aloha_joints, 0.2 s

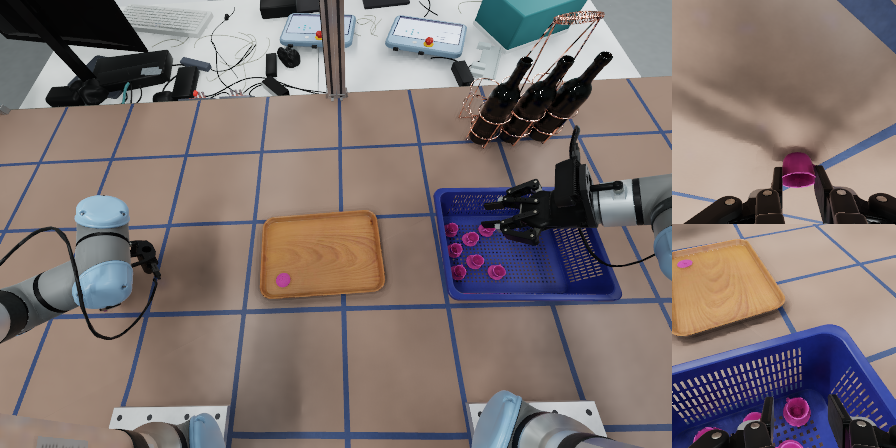R joints 53 -87 128 -116 -45 -115, 484 -326 134, 25 69 -68, 94 -34 0, 43. L joints -64 -108 -131 -38 129 76, 343 583 25, -38 52 -76, -80 -60 0, 27. Camera 225 -13 697, 41 3 -91, -2 -100 -5
[-1.113, -1.890, -2.291, -0.667, 2.251, 1.321, 0.30, 0.931, -1.514, 2.239, -2.024, -0.777, -2.000, 0.49]

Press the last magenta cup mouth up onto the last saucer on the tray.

[-1.117, -1.877, -2.284, -0.690, 2.252, 1.315, 0.45, 0.951, -1.558, 2.239, -1.998, -0.772, -1.974, 0.50]
